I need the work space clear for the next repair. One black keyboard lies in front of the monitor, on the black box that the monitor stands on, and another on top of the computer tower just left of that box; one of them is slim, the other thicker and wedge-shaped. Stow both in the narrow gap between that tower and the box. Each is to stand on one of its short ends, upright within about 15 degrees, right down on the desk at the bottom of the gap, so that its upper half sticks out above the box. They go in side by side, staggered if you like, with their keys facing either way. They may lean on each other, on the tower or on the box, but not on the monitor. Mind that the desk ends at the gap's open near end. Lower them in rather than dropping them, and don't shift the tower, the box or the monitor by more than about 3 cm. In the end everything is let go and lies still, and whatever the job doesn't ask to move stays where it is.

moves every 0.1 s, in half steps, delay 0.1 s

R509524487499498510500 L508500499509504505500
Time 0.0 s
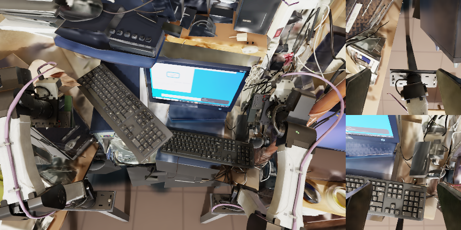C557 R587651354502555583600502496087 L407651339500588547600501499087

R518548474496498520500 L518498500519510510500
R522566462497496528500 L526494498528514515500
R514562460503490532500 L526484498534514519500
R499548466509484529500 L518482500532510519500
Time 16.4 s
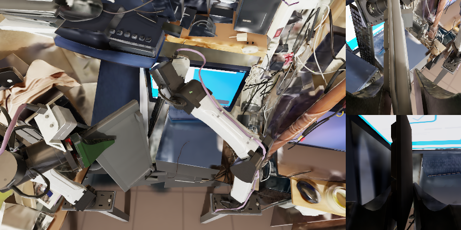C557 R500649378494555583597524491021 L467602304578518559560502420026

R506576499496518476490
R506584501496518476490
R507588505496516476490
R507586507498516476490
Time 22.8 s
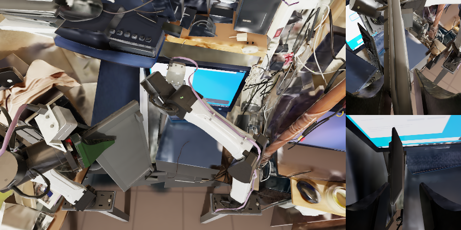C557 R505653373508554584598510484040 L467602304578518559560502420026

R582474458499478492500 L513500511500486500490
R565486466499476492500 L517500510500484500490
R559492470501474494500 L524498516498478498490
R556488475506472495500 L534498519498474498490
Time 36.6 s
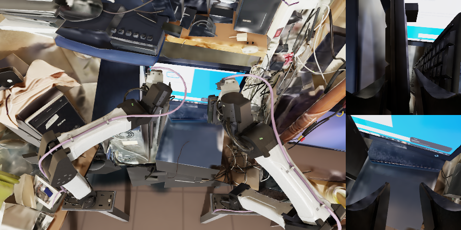C557 R543648356487544589599499515040 L485665381498544590600508499026

L502504500496502502515
L504496502
L504472496
L501450490
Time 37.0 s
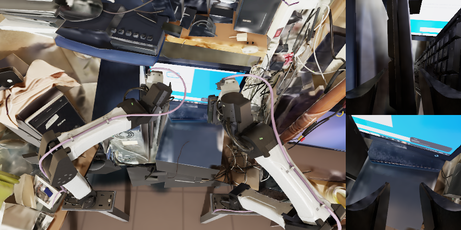C557 R543648356487544589599499515040 L484667380498548588599510497040

L506420477508498497500
L505390469512496495500
L508366459515496492500
L502360454516494494500
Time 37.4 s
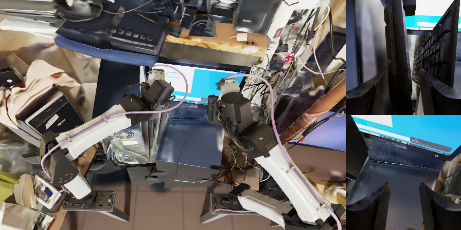C557 R543648356487544589599499515040 L486661376501551586599510493041

L478374456522502494500
L454388460527510493500
L437406468535516491500
L435396472544524482500
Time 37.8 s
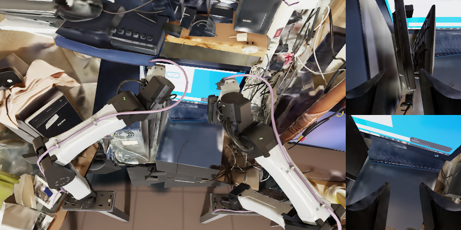C557 R543648356487544589599499515040 L486651369507551586599509487041

L452390486550524475500
L468392501550520473500
L483402508546516475500
L489414507540512478500
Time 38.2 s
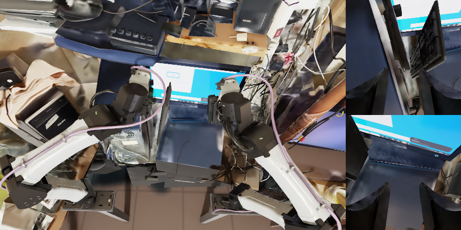C557 R543648356487544589599499515040 L479646364521541589596506474041

L486416505538510478500
L480412502538508478500
L476410500540508476500
L476410500538506478500
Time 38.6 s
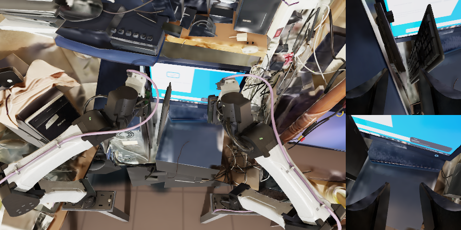C557 R543648356487544589599499515040 L478646364530535589594505467041

L482412502534502479500
L486416503530498481500
L488422503527496483500
L484426504525494484500
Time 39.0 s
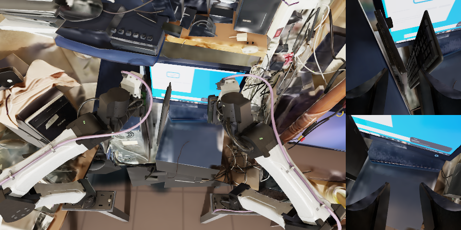C557 R543648356487544589599499515040 L477644364534530589593504463041

L482428504525494484500
L482428504525494484500
L484434504523494484500
L490448505519494488500
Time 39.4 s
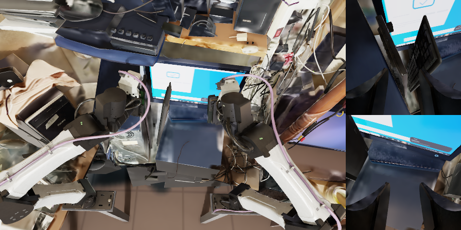C557 R543648356487544589599499515040 L476640363535525590593503463041

L495468509511494493500
L497486508506494495500
L499496506
hold
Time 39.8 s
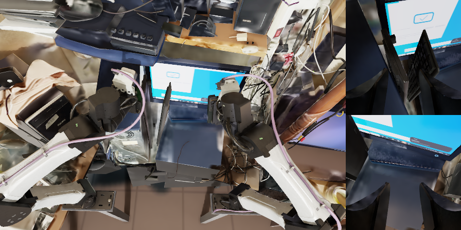C557 R543648356487544589599499515040 L475635364535518592593501464041

L500504502
L502506502
L502506500
L502506500
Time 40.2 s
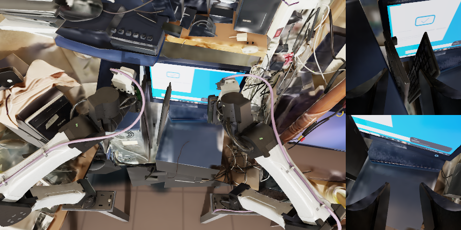C557 R543648356487544589599499515040 L475634364534517593594501465041

L502506500
L502506500
L502506500
L502506500
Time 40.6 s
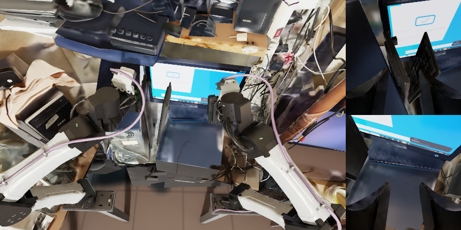C557 R543648356487544589599499515040 L475634364534517593594501466041

L502506500
L502504500
L500504500
hold
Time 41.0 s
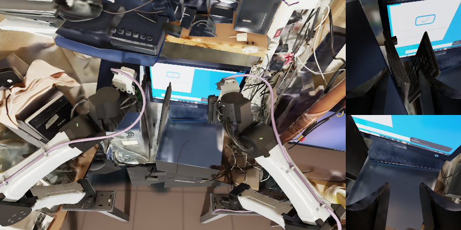C557 R543648356487544589599499515040 L475634364534517593594501466041

hold
hold
hold
hold
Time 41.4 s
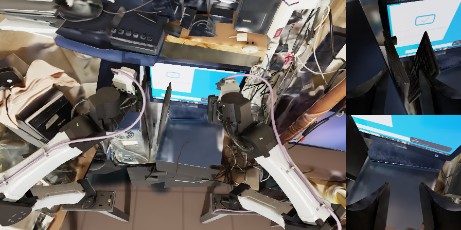C557 R543648356487544589599499515040 L475634364534517593594501466041

done
